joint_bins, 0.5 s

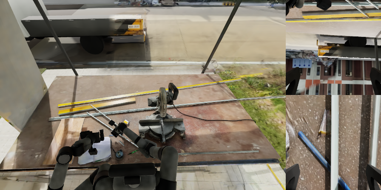R joints -16 -17 -46 -78 -4 70 -12, 460 195 65, 28 39 -88, 81 -59 0, 81. L joints 51 70 126 -142 6 -66 -69, 283 260 418, 80 1 -60, -3 100 -3, 89. Camera -119 -39 1187, 68 -3 -73, -6 -100 -1

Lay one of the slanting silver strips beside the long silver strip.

126 126 128 136 127 121 126 73 128 128 128 128 128 128 128 252
